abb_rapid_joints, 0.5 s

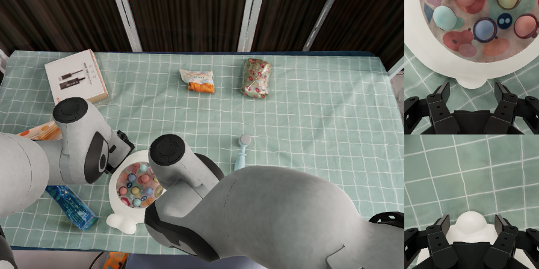R joints 17 23 19 -134 -17 154 104, 406 60 38, -1 0 -100, -98 17 1, 66. L joints -3 18 4 -140 -3 158 80, 480 266 37, 0 0 -100, -86 51 0, 66. Camera 225 -17 873, 40 2 -92, 6 -100 0
T_ROB_R: MoveAbsJ [16.6,22.6,18.9,-134.0,-16.7,154.1,104.2], vmax, fine, tool0;
T_ROB_R: g_MoveTo 65.9;
T_ROB_L: MoveAbsJ [-2.6,18.0,3.9,-140.4,-3.5,158.2,80.2], vmax, fine, tool0;
T_ROB_L: g_MoveTo 65.9;

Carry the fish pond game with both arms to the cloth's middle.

T_ROB_R: MoveAbsJ [18.1,25.7,17.1,-132.9,-18.6,156.0,105.7], vmax, fine, tool0;
T_ROB_R: g_MoveTo 66.0;
T_ROB_L: MoveAbsJ [-2.4,20.9,3.4,-140.1,-4.0,160.7,80.4], vmax, fine, tool0;
T_ROB_L: g_MoveTo 66.0;
